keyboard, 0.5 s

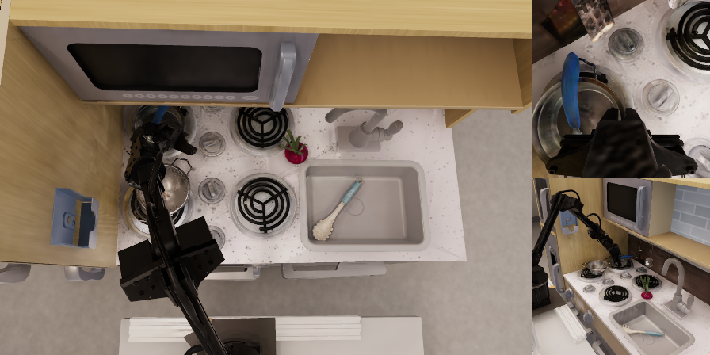R -110 809 262, 22 88 42, 87 2 -50, 10. Camera 917, 7 97 22, 100 -7 0

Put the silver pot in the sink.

> a9 r20 s5 x10
